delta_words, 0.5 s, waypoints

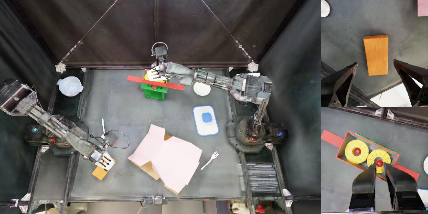R 12 829 552, -15 87 48, 96 1 28, 11. L -258 960 162, -1 100 1, 82 1 -57, 69. Camera 1033, 1 91 42, 100 -1 0

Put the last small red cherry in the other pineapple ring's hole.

R right 2 down 23 away 5 cw 1 tipright 1 close 11 L right 0 tipaway 0 open 1
